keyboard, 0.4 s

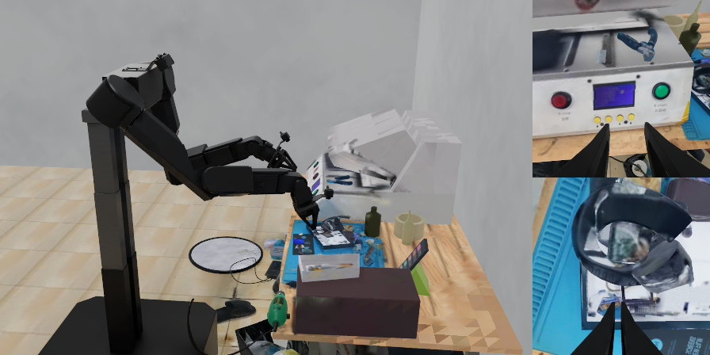R 160 823 1772, 34 94 1, 22 -7 -97, 5. L 101 695 2002, 86 50 -13, -15 0 -99, 33. Camera 846, 0 34 94, 100 0 0

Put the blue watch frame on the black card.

R> d2 r16 w8 i4 l2 x1
